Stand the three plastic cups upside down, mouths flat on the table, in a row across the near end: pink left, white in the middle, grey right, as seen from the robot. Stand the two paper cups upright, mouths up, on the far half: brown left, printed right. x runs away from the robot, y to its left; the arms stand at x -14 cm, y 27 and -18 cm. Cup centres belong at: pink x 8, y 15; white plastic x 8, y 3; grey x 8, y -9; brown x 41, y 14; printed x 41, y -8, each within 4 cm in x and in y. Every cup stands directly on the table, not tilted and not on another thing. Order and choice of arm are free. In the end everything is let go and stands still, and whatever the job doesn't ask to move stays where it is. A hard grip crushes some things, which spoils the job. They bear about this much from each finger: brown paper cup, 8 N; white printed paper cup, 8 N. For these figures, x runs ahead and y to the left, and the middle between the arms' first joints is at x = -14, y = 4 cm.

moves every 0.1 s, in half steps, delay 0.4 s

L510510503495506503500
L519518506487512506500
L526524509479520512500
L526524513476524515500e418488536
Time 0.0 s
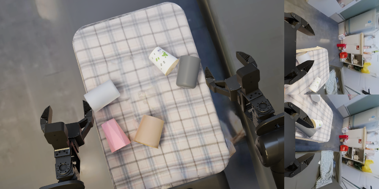C585 R560748299465556575589496545094e609712176 L449745267487555583599500516095e478713136

L526524513474526516500e415482546
L525524512476528517500
L529524514476528517500
L528526512473528517500
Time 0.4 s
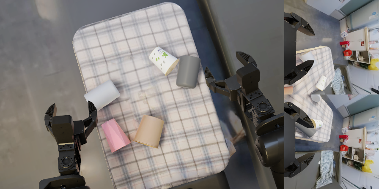C585 R560748299465556575589496545094e609712176 L453749268492563577600506506095e471712139

L528524515474528516500
L525524514476526517500
L525526512474526518487
L526526513473528517487
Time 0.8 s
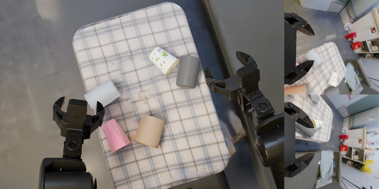C585 R560748299465556575589496545094e609712176 L458755269498576565597516484095e457708150

L522524514474528518489
L519524513474526518494
L521524512476526517500
L522524514476526517500
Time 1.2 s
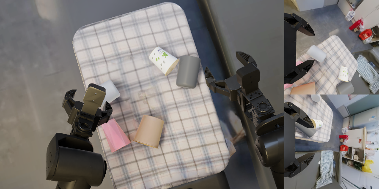C585 R560748299465556575589496545094e609712176 L464760271500586552591521465094e450704163

L511514509484516512500
L509510509485514510500
L511516505484516512500
L516514508485518510500
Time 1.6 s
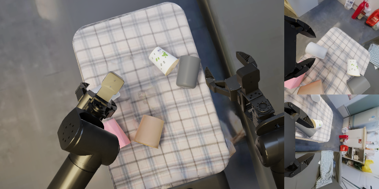C585 R560748299465556575589496545094e609712176 L469766272498594535580522445082e447695180

L507510507485516510500
L502510506484516512500
L505508507484516512500
L501504504490510510500
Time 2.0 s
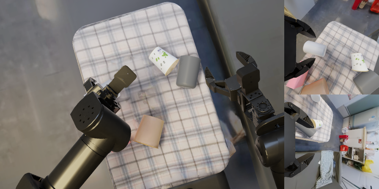C585 R560748299465556575589496545094e609712176 L474770273495597522570519431082e449688192

L501504504491510509500
L504508502489512508500
L501504504492510506500
L496500505
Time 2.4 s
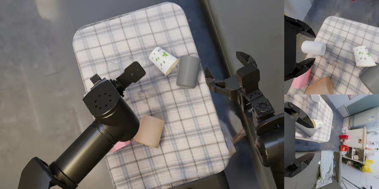C585 R560748299465556575589496545094e609712176 L475772274490599512561516422082e454682201

L494500502
hold
hold
hold
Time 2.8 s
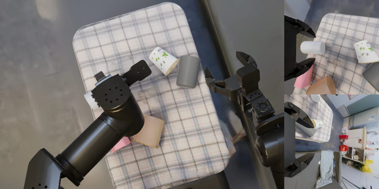C585 R560748299465556575589496545094e609712176 L476773274487599507555513417082e457679205

L500512500
L498522501
L496534498
L494540499
L496542501
L496542501
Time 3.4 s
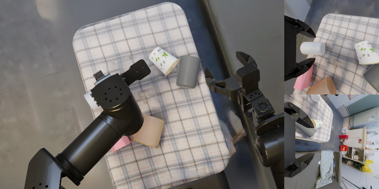C585 R560748299465556575589496545094e609712176 L476774275486599507554513417082e458680205

L496534501
L494528499
L496518501
L497512500
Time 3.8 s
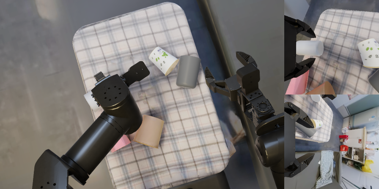C585 R560748299465556575589496545094e609712176 L475782275486599507554513417082e461682204

L500506500500500500482
L500502500500500500482
L500502500500500500485
L500500500500500500493
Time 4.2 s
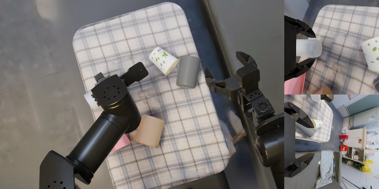C585 R560748299465556575589496545094e609712176 L474787275486599507554513417082e464684204

L500488500
L500474500500500500495
L500460503500500500495
L500454503502500499505
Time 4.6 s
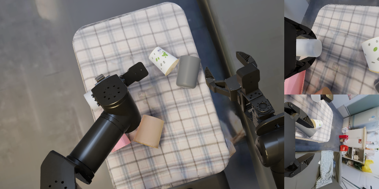C585 R560748299465556575589496545094e609712176 L474787276486599507554513417069e465684204

L501462502
L501472502
L504484502
L500494503
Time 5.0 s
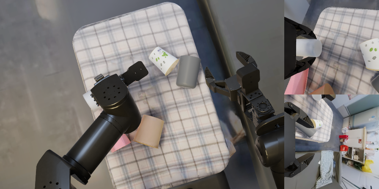C585 R560748299465556575589496545094e609712176 L474783275486599506555513417069e462683204

hold
hold
R496504498501494494500 L500480500
R495508496502486489500 L500460500503500498500
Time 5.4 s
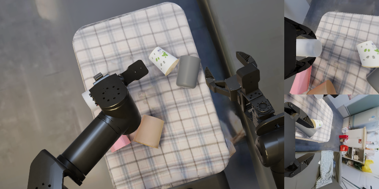C585 R560748299465556575589496545094e610712176 L474778275487599507554513417069e458681204

R491510494502478482500e560486533 L506438501507500493500
R491510494502476479500e567482543 L511428495507500490500
R493508497503482483500 L510442497507500493500
R491510494501480484500 L522450489509500489500
R488512494502476479500 L533448474512500482500
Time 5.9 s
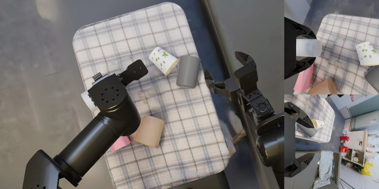C585 R559749299464557574587492548094e612711177 L474774275487599507555513417069e456680204

R493508497502480482500 L527458476510500486500
R488510494502478482500 L534466471513500481500
R490512493503474476500 L543468464519500475500
R489514491503470473500 L545472456521498468500
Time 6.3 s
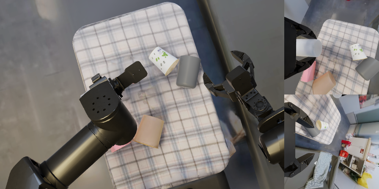C585 R558751298461562568575479562094e623708185 L477761273495599513556514419069e447678199

R487514492503468473500 L551474454523498467500
R487516492503468473500 L548478454523498467500
R487514492503470473500 L550480453523498467500
R487514492503470473500 L546484450523498467500
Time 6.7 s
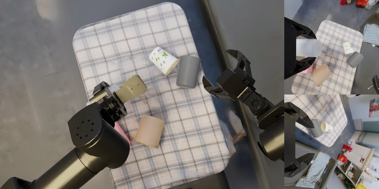C585 R556752296460566563562469572094e629704192 L483754268507597523558515420069e440682190

R488514494503470473500 L547486449522498465500
R490516493503468473500 L546488448520496466500
R488516494502468474500 L546488448521496468500e496500387
R490516493503470473500 L545492446521498468500e497490395
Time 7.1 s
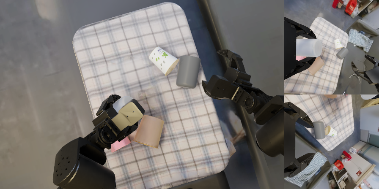C585 R554756294460573555535457583094e636698203 L494748259531586541563514424069e436692165

R488514494503470473500 L543494447520498469500
R489514491503468473488 L543498447520498469500
R491512494504470475488 L543502447520498469500
R491516494503470473490 L541508447520496469500
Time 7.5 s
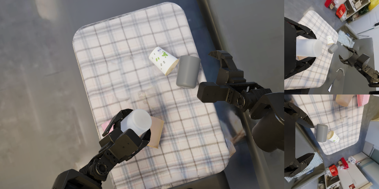C585 R552759293463579548507451587094e637692213 L504744250549568555567512427069e436695143

R491516494503470473495 L542508446519496467500
R491514494503470473500 L545514446518498470500
R490514493503470473500 L546518448516498471500
R488514494503470473500 L546524450514498475500
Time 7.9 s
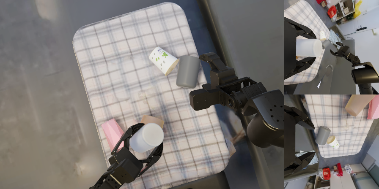C585 R550761291468585542479450584085e636688221 L514741241561544566570508429069e438693126

R488514494503470473500 L543532453512498479500
R489514495503470473500 L537544459510498483500
R491514494503468473500 L533554464508500487500
R491514494504470475500 L523562474504500492500
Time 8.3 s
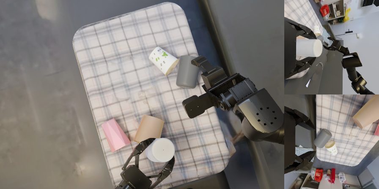C585 R548764290476589538452455576082e632685227 L522742232567520571572503431069e447696118

R491514494504470475500 L514566485
R489514495502470474500 L507566493
R492512499503474476500 L505556497
R496506501503482483500 L502538499
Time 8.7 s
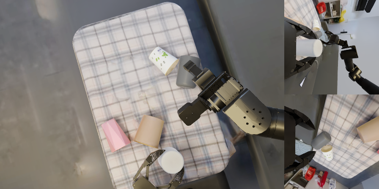C585 R546767288485592536429465562082e628683233 L530750224568507573573500432069e457702118

R495508496501482484500 L502532499
R495508496502480482500 L501530502
R493508497503482483500 L501528502
R493508497503480483500 L501520502
